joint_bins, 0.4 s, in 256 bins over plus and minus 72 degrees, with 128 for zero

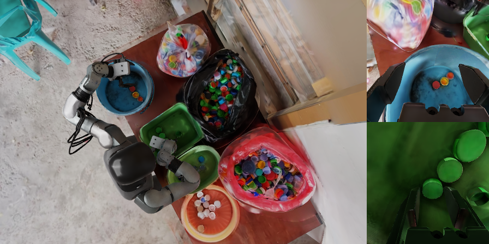R joints -79 -16 93 -24 -12 75 68, 156 1 17, 0 -2 -100, 77 63 -2, 34. L joints 43 62 72 -15 -43 43 -65, 169 344 184, 65 -31 -69, -42 -91 1, 81. Camera 214 -11 1454, 4 6 -100, 88 -48 0

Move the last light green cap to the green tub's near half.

125 114 106 120 138 106 139 137 128 128 128 128 128 128 128 255
